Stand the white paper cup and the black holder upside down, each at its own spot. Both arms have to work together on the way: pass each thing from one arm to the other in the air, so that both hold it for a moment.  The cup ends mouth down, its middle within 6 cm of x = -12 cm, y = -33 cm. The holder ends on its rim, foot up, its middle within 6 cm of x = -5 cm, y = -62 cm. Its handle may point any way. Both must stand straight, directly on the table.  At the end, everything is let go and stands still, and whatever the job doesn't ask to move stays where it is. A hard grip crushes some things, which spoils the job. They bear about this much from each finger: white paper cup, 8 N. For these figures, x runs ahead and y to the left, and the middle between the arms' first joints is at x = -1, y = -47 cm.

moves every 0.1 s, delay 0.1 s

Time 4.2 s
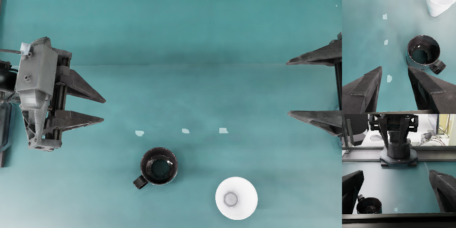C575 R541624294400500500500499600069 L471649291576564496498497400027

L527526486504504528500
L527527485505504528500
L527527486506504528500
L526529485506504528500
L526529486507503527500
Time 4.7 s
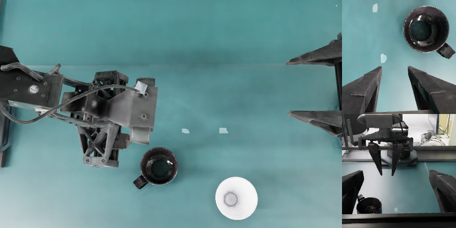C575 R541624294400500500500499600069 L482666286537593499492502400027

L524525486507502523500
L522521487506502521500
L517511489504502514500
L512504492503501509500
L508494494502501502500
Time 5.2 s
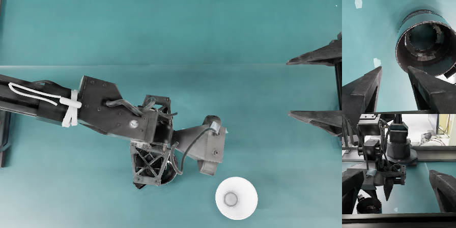C575 R541624294400500500500499600069 L490681282501600507488507401027

L505489494
L504486494500501497500
L503486495500501497500
L503486495500501497500
L504486495500501496500
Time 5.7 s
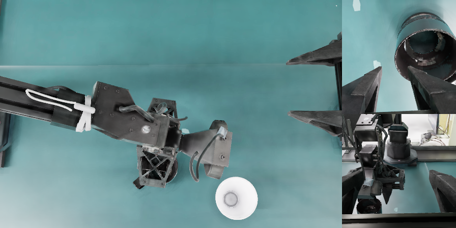C575 R541624294400500500500499600069 L491682282498600508487508401027

L503487496500500497500
L502488498
L501491500
L501495500
L501498500
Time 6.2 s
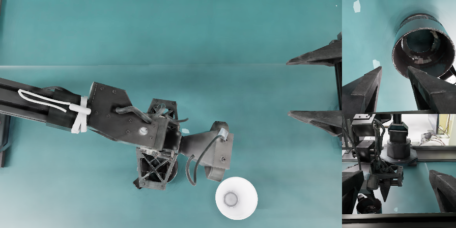C575 R541625294400500500500499600069 L491679281500600508487508401027

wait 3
L500504500
L500508500
L501517501
L500526502
L497532503
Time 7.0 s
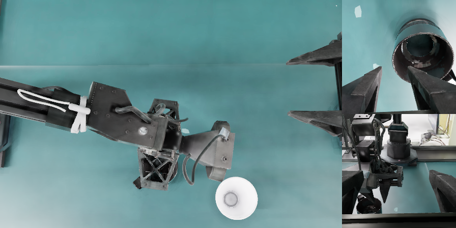C575 R541625294400500500500499600069 L493681281503600508487508401027

L496534503
L495530504500500503500
L495525504500499503500
L495519504500499503500
L495515504501499503500
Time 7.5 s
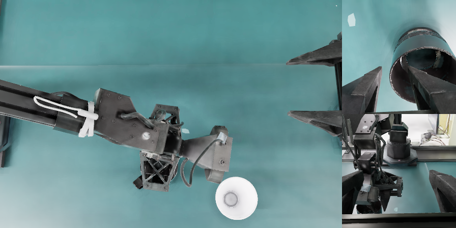C575 R541625294400500500500499600069 L493687281504600508486508401027

L495513504501499503500
L494513504500499504500
L494512504500500503473
L494512504500500503473
L496509503500500503487
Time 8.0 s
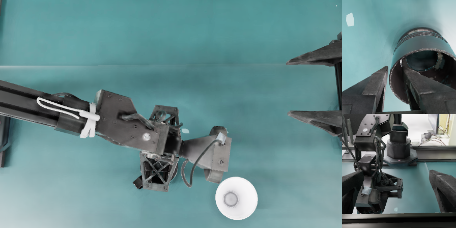C575 R541625294400500500500499600069 L493689281503600508487508401008

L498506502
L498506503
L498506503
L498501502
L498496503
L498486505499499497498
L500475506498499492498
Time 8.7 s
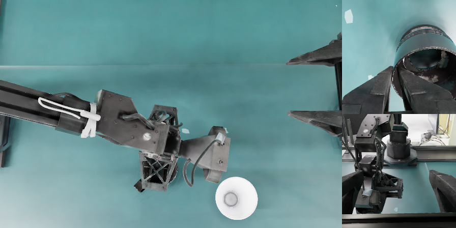C575 R541625294400500500500499600069 L492689281501600508487508401003

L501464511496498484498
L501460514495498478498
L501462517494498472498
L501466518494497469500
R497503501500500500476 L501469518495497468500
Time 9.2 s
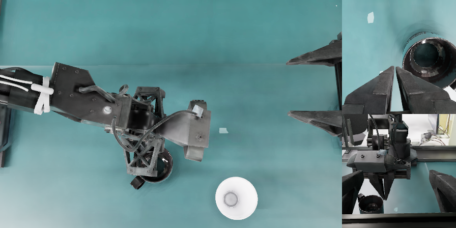C575 R541625294400500500500499600069 L492675287533594501493504400000

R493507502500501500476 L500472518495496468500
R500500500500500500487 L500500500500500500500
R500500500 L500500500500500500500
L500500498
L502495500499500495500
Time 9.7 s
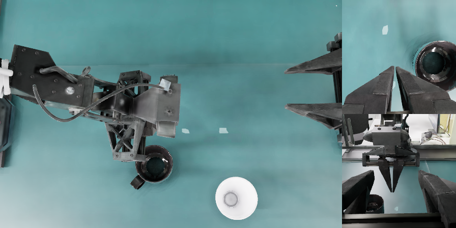C575 R540625294400500500500500600046 L491672290549587500496502400000

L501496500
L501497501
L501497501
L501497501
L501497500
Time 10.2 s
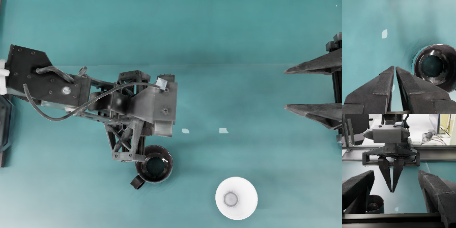C575 R540626294400500499499499600046 L491671290550587500496502400000

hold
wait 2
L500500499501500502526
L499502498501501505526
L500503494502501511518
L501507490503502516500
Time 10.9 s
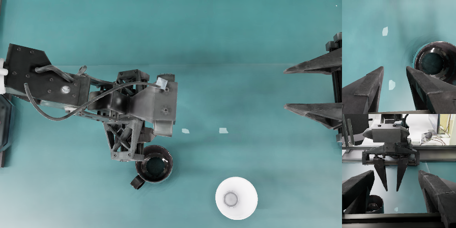C575 R540626294400500500500499600046 L491671290547589500496502400024

L500511485505503522500
L499512483505503525500
L499510484505502524500
L499509486505502522500
L499506489504501516500
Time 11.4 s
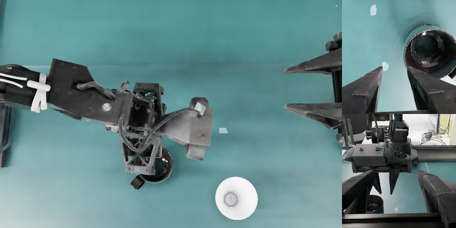C575 R540626294400500500500499600046 L490674285516599505490506401025

L500505492503501511500
L501503495502500506500
L501502496501500503500
L501501497
L501501496
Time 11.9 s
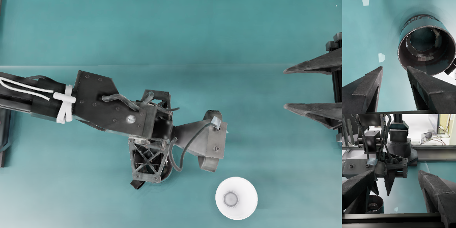C575 R540626294400500500500499600046 L490676284503600508488508401025

L501500496
L501500496
L501501497
hold
hold
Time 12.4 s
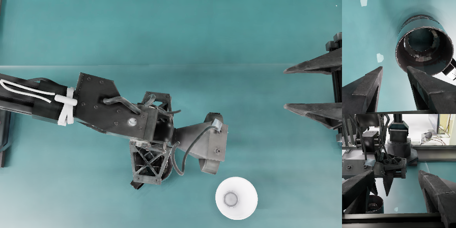C575 R540626294400500500500499600046 L490676283503600508488508401025

hold
hold
L500505500
L500510500
L500518500
L498524500
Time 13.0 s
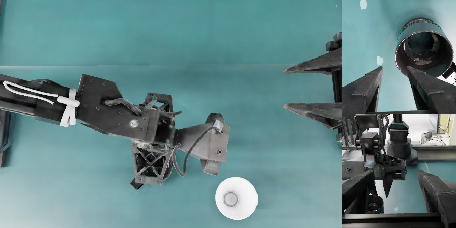C575 R540626294400500500500499600046 L491677283504600508488508401025

L497524500
L496520500
L496516500
L496515500
L497513501
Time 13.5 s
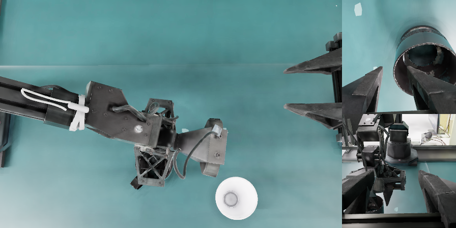C575 R540626294400500500500499600046 L491685283504600508489508401025

L496513501
L496512501
L496512501
L496510501
L496507501
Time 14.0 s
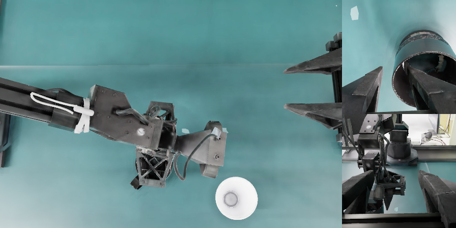C575 R540626294400500500500499600046 L491689282504600508488508401025

L496504501
L496503501
L496503501
L496502501500500501475
L498501501500500500475
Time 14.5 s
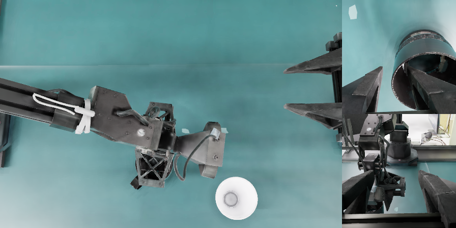C575 R540626294400500500500499600046 L490690283503600508488508401013

L499500501500500500488
hold
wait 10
L500494500
L499490500
L499480502499500496498
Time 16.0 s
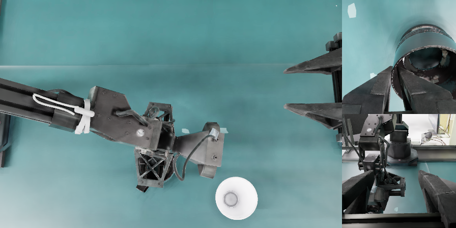C575 R540626294400500500500499600046 L490690283502600508488508401003

L501470504497500491498
L502463508496499483498
L502462512494498478498
L502464515494497473498
L502468517494496471498
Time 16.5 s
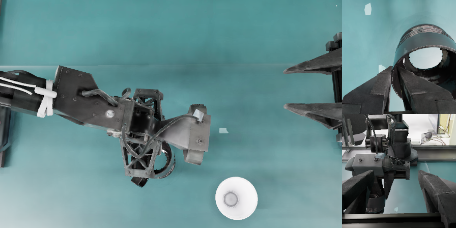C575 R540626294400500500500499600046 L489676286526596503492505400003

L502472517495497469498
L501474517495497469498
R496504502 L501476517496496468498
R492508503500501500500 L501478517497495468498
R482519506500502500500 L502481517499495469498
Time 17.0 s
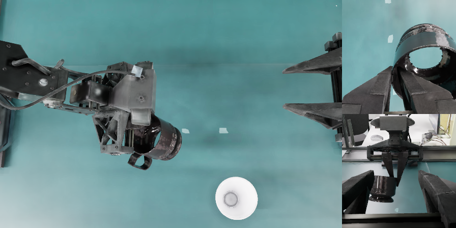C575 R539626295400499500500500600046 L489666293564577500499500400003

R475528508500503499500 L501483518500495469498
R467535512500504500500 L501485518500495469498
R463539514500504500500 L500487519501495469498
R461541515500505501500 L500489518502495469498
R460540515500505501500 L500492518502494469498
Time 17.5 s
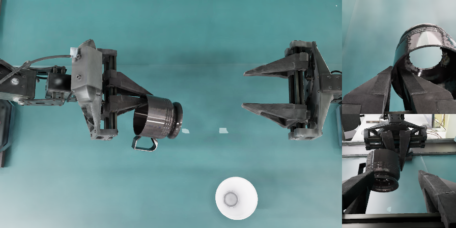C575 R526641299400501505505501600046 L489659301592538506506499400003

R463532513500504502500 L500498517502494473498
R466527512500503503500 L499500516503495476498
R475516509500503503500 L499502512503496483498
R483509507500502503500 L500503509502497488498
R491501503 L500505505501498495498
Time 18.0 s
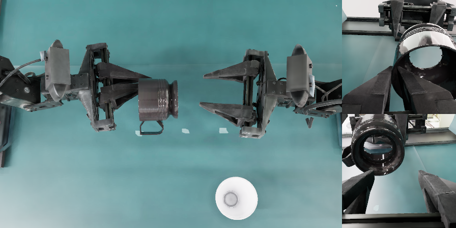C575 R511657304401501510510502599046 L488656307599499513513499401003

R496495502 L500506503
R499493500 L500506502
R499493500 L501507501
R499493500 L501507501
R499492500 L501505501
